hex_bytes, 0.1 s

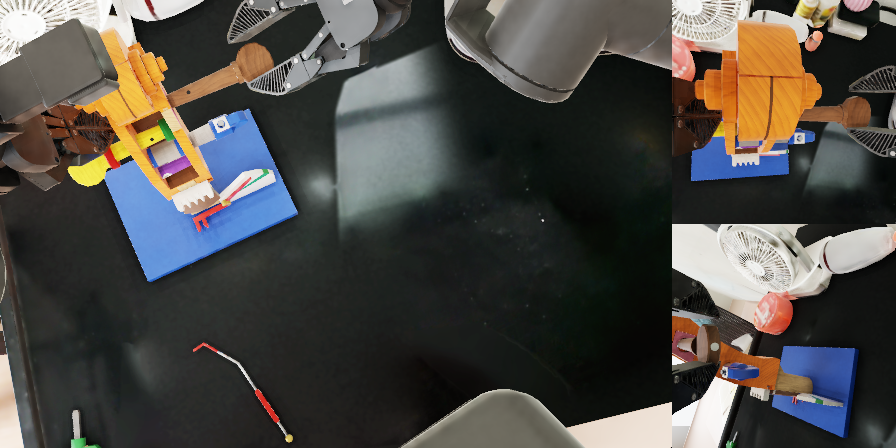R -73 658 270, -72 68 -13, 41 26 -88, 39. L -217 655 201, 25 93 28, 42 16 -89, 2. Camera 928, 0 98 18, 100 0 0

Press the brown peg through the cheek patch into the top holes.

7CE7FD834800800800FFF81A7FC80B800800800FD9
